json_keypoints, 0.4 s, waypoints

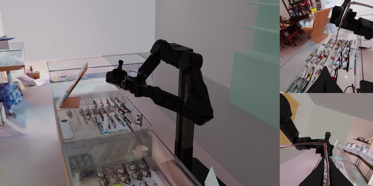R 475 -8 486, -20 93 32, 94 8 34, 8. L 487 161 429, 38 -90 -20, -92 -35 -18, 0. Base. Camera 1082 1690 1010, -36 -87 -34, -92 39 0
{"right": {"points": [498.4, -118.9, 448.0, 461.6, -8.8, 481.5, 488.1, -6.5, 491.1]}, "left": {"points": [441.6, 269.6, 452.2, 478.0, 157.7, 426.9, 496.4, 164.6, 430.6]}, "base": [0.0, 0.0, 0.000]}

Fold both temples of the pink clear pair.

{"right": {"points": [498.5, -118.8, 447.8, 465.6, -8.4, 482.7, 484.3, -6.8, 489.5]}, "left": {"points": [413.0, 246.5, 471.7, 439.0, 130.8, 451.2, 457.7, 135.8, 455.9]}, "base": [0.0, 0.1, 0.001]}
